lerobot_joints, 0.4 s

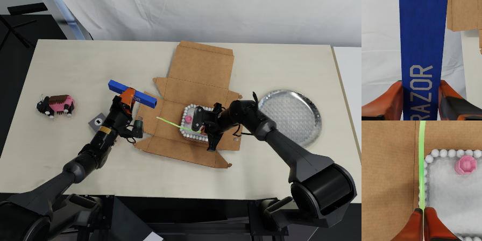R joints 21 95 -60 27 51 -67, 257 -76 119, 4 38 -92, 98 -17 -3, 4. L joints -22 77 -20 5 -44 90, 344 166 218, 92 -37 -11, -7 11 -99, 33. Camera -5 -2 885, 37 1 -93, 2 -100 0
{"right_j1.pos": 20.9, "right_j2.pos": 95.2, "right_j3.pos": -59.5, "right_j4.pos": 26.8, "right_j5.pos": 50.9, "right_j6.pos": -67.2, "right_grip.pos": 4, "left_j1.pos": -21.8, "left_j2.pos": 76.7, "left_j3.pos": -20.5, "left_j4.pos": 4.6, "left_j5.pos": -44.5, "left_j6.pos": 89.5, "left_grip.pos": 33}

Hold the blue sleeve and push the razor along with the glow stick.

{"right_j1.pos": 21.0, "right_j2.pos": 94.9, "right_j3.pos": -59.5, "right_j4.pos": 27.1, "right_j5.pos": 50.3, "right_j6.pos": -67.0, "right_grip.pos": 0, "left_j1.pos": -18.1, "left_j2.pos": 87.2, "left_j3.pos": -14.0, "left_j4.pos": 5.0, "left_j5.pos": -53.4, "left_j6.pos": 96.1, "left_grip.pos": 0}
